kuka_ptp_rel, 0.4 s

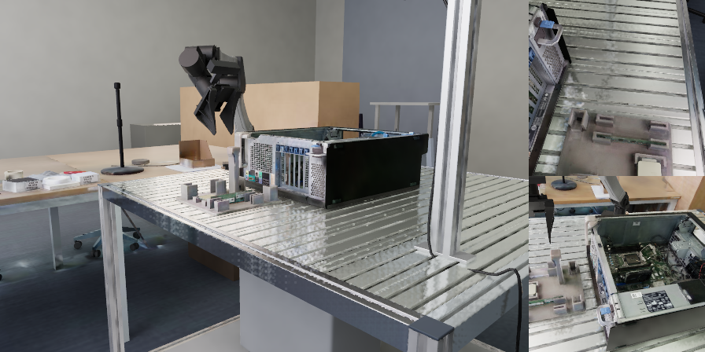R joints -21 131 135 -63 -38 -49, 517 -111 196, 59 44 -68, 62 -78 3, 58. Camera 1677 -135 283, -98 12 -18, 12 99 0

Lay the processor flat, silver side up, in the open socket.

PTP_REL {A1 -2.73, A2 5.27, A3 0.03, A4 3.46, A5 1.36, A6 0.00}
